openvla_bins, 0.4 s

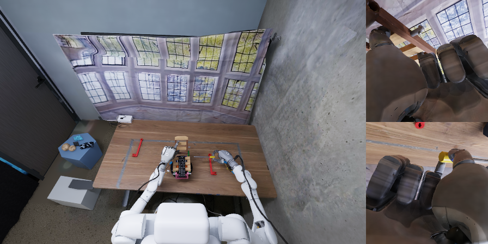R 247 286 1277, -51 35 78, -14 87 -48, 13, tips -49 -157 229, -47 -177 229, -23 -147 130, -4 -151 127, 16 -156 123. L -44 192 1227, 24 -36 90, -1 -93 -37, 63, tips -75 131 225, -77 209 224, -30 149 127, -9 149 125, 11 154 120. Camera 1293, 1 -65 -76

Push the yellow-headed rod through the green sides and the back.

118 121 129 128 129 127 0 128 128 128 128 128 128 128 128 128 128 128 128 128 128 128 128 128 128 128 128 128 54 128 128 128 128 128 128 128 128 128 128 128 128 128 128 128
